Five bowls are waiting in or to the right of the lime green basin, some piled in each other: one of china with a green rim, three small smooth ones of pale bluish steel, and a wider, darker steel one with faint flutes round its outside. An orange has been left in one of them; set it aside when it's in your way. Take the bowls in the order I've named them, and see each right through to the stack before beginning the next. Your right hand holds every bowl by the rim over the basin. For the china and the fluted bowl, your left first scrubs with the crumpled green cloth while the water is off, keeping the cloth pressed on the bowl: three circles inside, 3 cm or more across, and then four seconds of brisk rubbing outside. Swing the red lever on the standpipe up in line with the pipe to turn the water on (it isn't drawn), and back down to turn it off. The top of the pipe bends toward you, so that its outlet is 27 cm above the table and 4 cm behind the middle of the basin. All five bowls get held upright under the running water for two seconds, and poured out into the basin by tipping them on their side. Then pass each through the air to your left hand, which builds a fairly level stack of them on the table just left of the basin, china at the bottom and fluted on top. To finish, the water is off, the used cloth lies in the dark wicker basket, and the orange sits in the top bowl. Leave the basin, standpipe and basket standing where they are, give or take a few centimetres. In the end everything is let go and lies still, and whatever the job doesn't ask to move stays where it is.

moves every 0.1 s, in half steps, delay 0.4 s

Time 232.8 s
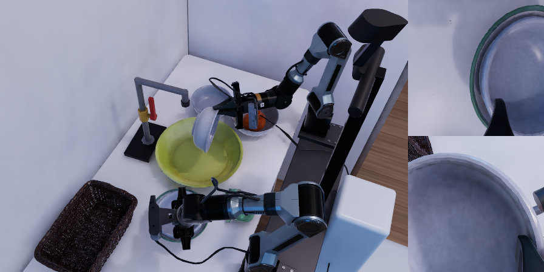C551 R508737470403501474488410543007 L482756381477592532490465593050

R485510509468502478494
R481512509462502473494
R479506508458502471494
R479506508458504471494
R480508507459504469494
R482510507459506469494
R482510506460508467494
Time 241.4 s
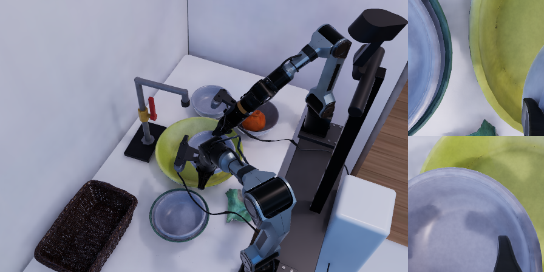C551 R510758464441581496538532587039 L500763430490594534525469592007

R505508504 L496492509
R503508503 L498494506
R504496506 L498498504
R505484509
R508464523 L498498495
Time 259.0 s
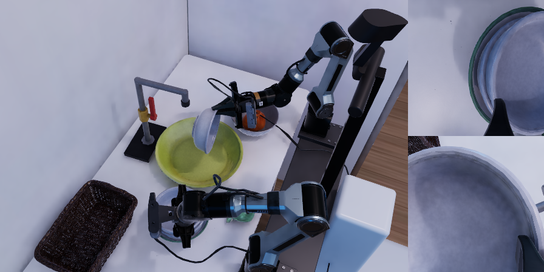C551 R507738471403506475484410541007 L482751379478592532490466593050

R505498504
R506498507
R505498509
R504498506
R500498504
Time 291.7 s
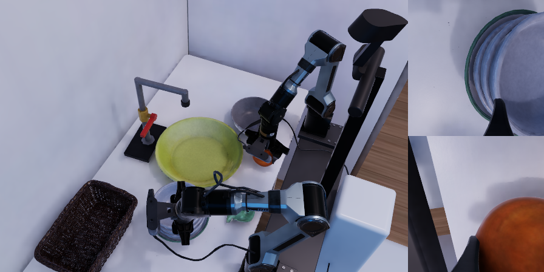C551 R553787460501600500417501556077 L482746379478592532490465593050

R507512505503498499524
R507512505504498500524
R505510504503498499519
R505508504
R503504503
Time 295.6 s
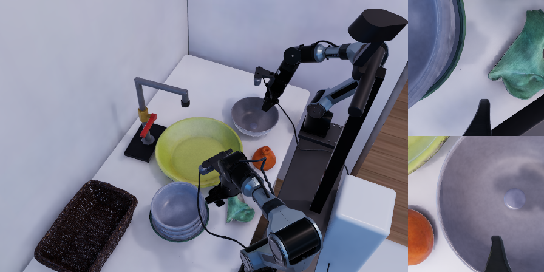C551 R556767506463592487527524593045 L521760405502599514587491549070

R496490529501520509500 L508520532492520503500
R496490524501516509500 L507518529492518503500
R497492523499514506500 L505516524494516504500
R496492515499510506500 L503512519497512503500
R496494514500508504500 L501510518497510503500
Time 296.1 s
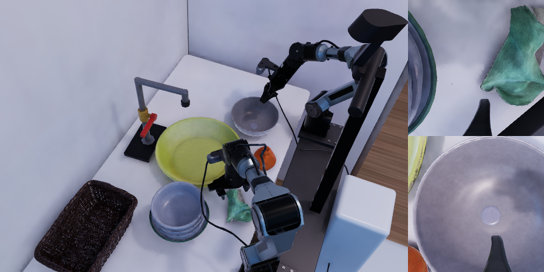C551 R556766514455589493543528586045 L524766411502600503594497533070

R496492515500508504500 L503510519497510503500
R497492518499510506500 L505512519495510502500
R497492516499510506500 L503512519495510502500
R495492511500506504500 L503508514497508501500
R495494507 L501504509499506502500
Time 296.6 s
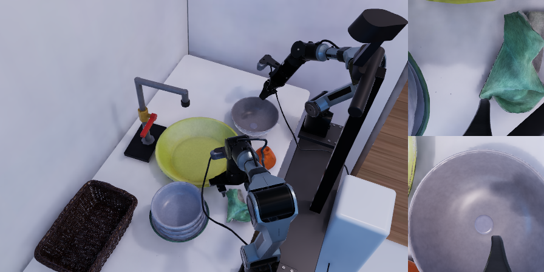C551 R556765517453588496548529583045 L524768414502600500596498528070

R496494505 L501502507
R496494505 L499502506
R496494505 L499502506
R496494505 L499502506
R496494505 L500502504
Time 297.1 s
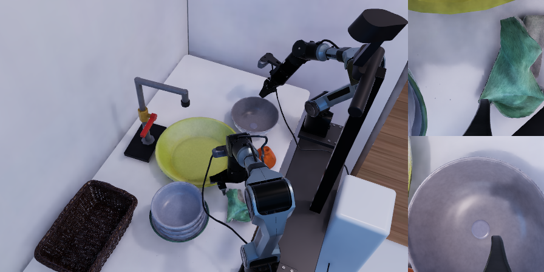C551 R557765518451587498551530581045 L525769415501600497597499524070

R497496503
R497496503
R497498503
hold
hold
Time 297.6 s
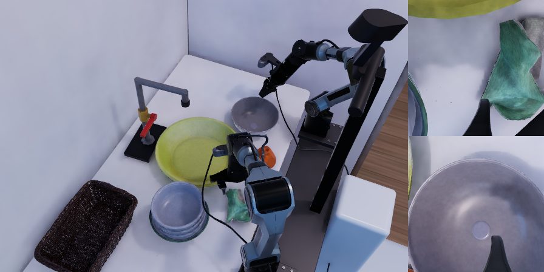C551 R556765519451587498551531580045 L525769416501600497597500523070

hold
hold
R506510507 L500504500504502500492
R511518515 L500506500511506500492
R522532529 L502514496522512501495
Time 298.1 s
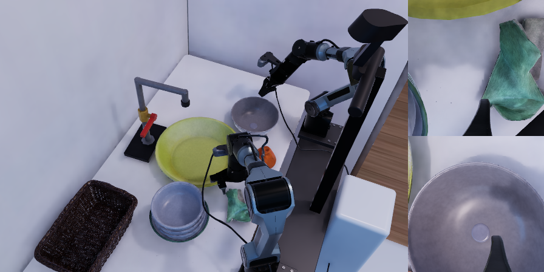C551 R556764519450587499551531580045 L525770416500600498597500523070

R530546537 L501518492530516500500
R528542527 L501518492539518501500
R520532515 L502520494540518504500
R509530499499498502500 L502526501533514503500
R500534489 L501534507526508505500
R495552481 L500552515517502501500
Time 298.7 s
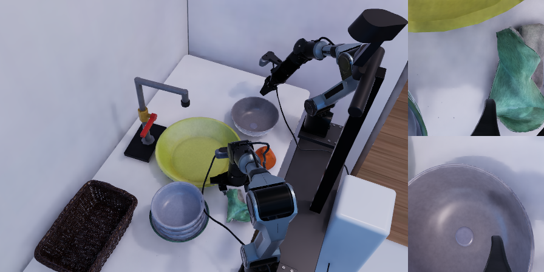C551 R559769525450587499551531580045 L525772416500600509599499514062

R493566475 L499566522511498500500
R494566473 L499574523
R497558477 L498574521
R499538482 L497560516
R501522483 L500548511499496497500
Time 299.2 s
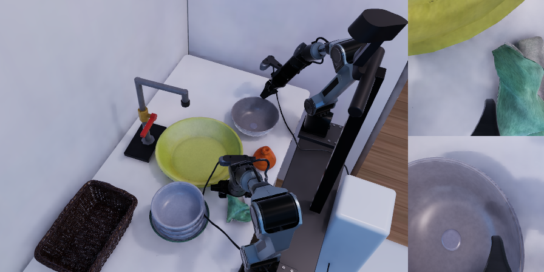C551 R559776526449586499551531581045 L526780417499596528600500503062

R502512486 L500532504490496498479
R504508485 L503520499482496497479
R504508485496498498460 L502510496471496496489
R504506485494500498460 L499506491462498497500
R504506485494500498470 L499504487462498497500
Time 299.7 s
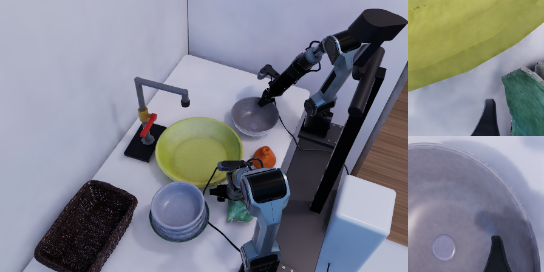C551 R558784525449586501551530581045 L525792421499596528600500504057

R504506486496500498490 L498504484466496498500
R504504491496498498495 L500502485477496499500
R503504493 L501502487486496498500
R503496493 L500502489492498499460
R503490493 L501500492494498499460
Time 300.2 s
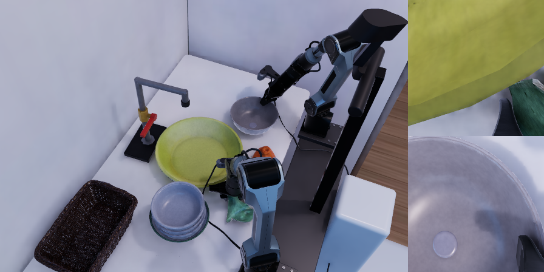C551 R558784524449586500552530580006 L525794422500600510600500504042

R501474494 L501500492496498500469
R496456498 L501500492496498500470
R492430503 L501496494498498499470
R489410506 L502490494
R489424506 L502490496
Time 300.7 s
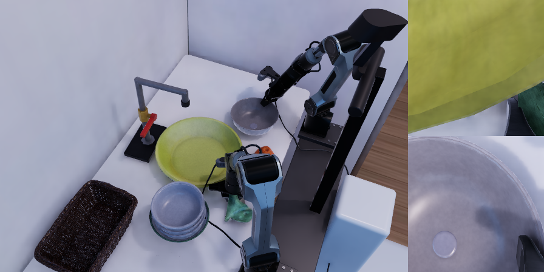C551 R559784523451587499552531580006 L525794422500600503600500505030

R494428504 L502460494
R496426505 L503432497
R495438507 L503418497
R495458507 L506426496
R496472509503504503496 L507440494
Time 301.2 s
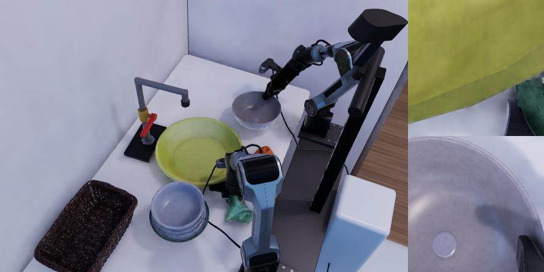C551 R559774522451587497551531580006 L525794420500600501600500505030

R495476511505504504496 L507450494
R494476513505504504496 L506458496
R493478512505504504496 L505468498
R493480512505504504496 L504472500
R493480512504502506496 L504476500
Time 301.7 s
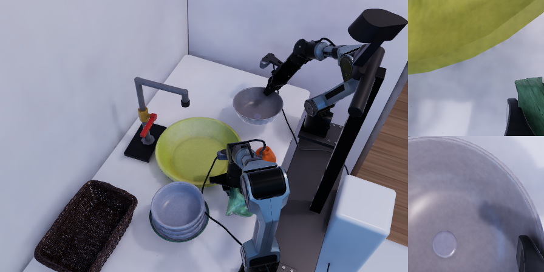C551 R559767521452588496550531581006 L525780420499600501600500505030

R493480512504502506496 L504474500
R493484510 L504474500
R493488506 L504474500
R495494502 L506480501
R497496501 L506486502
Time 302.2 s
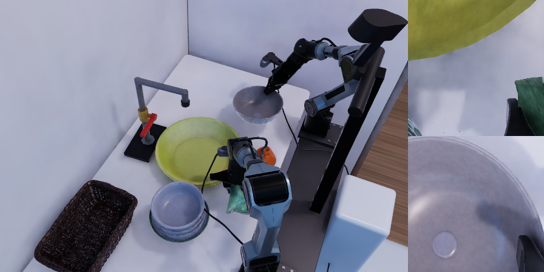C551 R559766522452588497551530580006 L525776419499600501600501504030

L506490502
L504492502
L503492503
L503492503
L504494502
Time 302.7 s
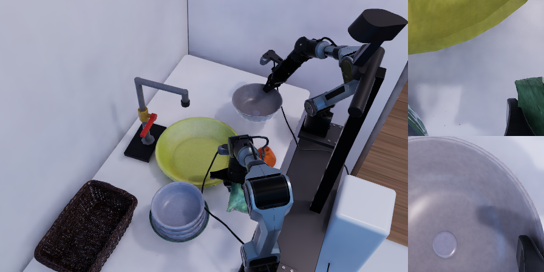C551 R559765523450587499551531580006 L525773419499600501600501504030

L504496502
hold
hold
hold
hold
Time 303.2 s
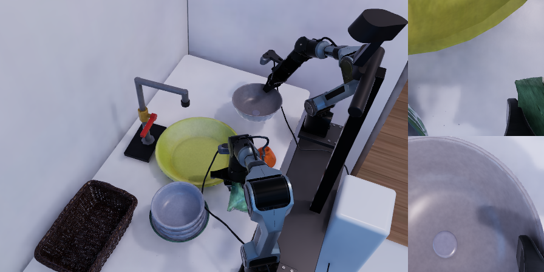C551 R559765523450587498551531580006 L526772419500600502600500505030

R491500496499494497496 L497494503504500502490
R481500489499490497496 L495486507510498502490
R456498475498478495496 L490472513523494503490
R441500464497468492496 L488460519533492505490
R455502472499476493496 L487470514526492505490
R451502472501478494496 L487472516526492505490
R444502467502476494496 L485472515526490505490
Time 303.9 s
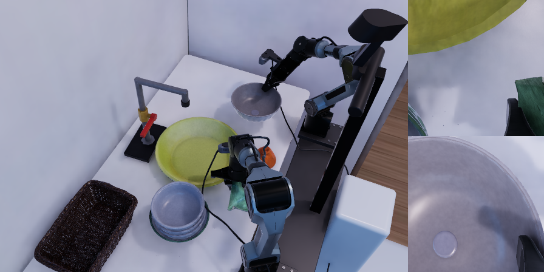C551 R556763521450586497547530583006 L526770419499600505600500506030

R436500462502472494496 L482468516530490506490
R434500456504474495496 L481464520531488504490
R431500453504478495496 L480464522531490504490
R430500450505480498496 L477464523531490504490
R449500467505486498496 L484476517523492503490
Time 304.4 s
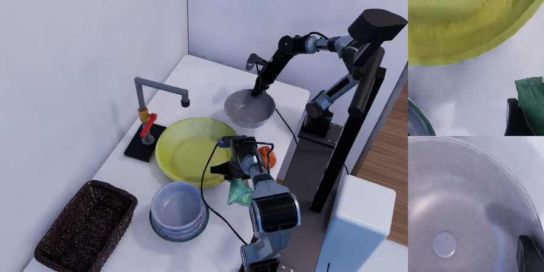C551 R545762513455588484529531590006 L524763423496597524599502510030

R450500465504488500496 L483474519523492503490
R444500458504488500496 L482470523524490504490
R435500448506486502496 L477462527531488504490
R449500463506492502496 L480472522524490504490
R449500461505494504496 L477470523524490504490
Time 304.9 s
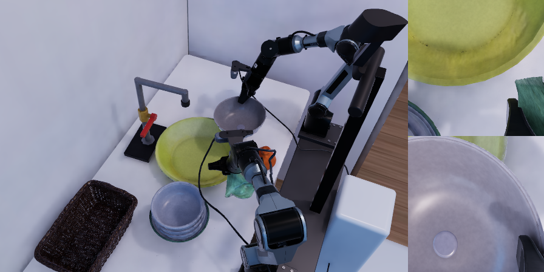C551 R533761504459589478514530594006 L522755427492591542599502516030

R444498454505494504496 L476466527524490504490
R434498446504492506496 L473460532528490506490
R447498460503496503496 L477468527524492504490
R448498458502496505496 L471458538529490504490
R444498452504496506496 L464448548535488504490
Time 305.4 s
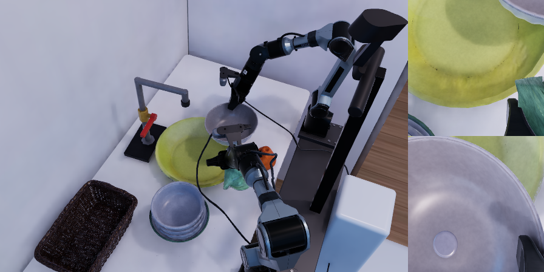C551 R523760494461589476506528596006 L519749431487582555598501522030

R451498457503498508496 L466452544533488505490
R464500472502500505496 L463448551535488504490
R476502485 L459448561535486504490
R480502491 L457450560533488503490
R485502496 L454458567533488503490
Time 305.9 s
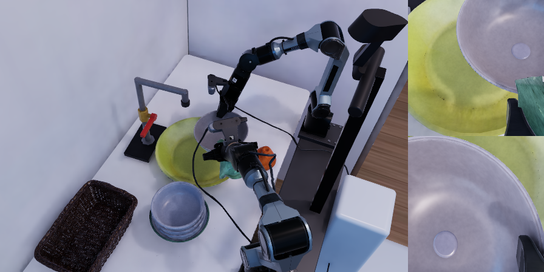C551 R512760484461588474500528596006 L515741438482571568596498527030

R487502499 L450464572533488503490
R491502501 L456472562527490503490
R491502501 L461504555523492501490
R491500501 L467530547519492502490
R496500500 L473534536513494501490
